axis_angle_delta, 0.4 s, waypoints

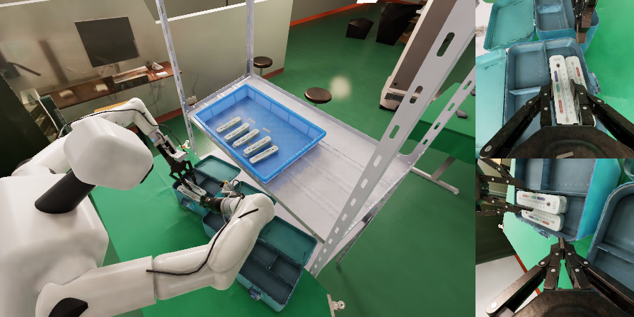R 424 39 142, -9 71 -70, 37 -63 -68, 0. L 449 154 145, 13 -72 -68, -98 -18 0, 31. Camera 178 -517 1047, 44 54 -72, 77 -64 0

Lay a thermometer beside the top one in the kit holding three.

right position: 0.1 -0.2 -0.4; rotation: -0.97 -0.13 -0.20 0.6
left position: 0.1 0.0 -0.2; rotation: -0.75 -0.45 0.49 0.4; gripper: 4.4
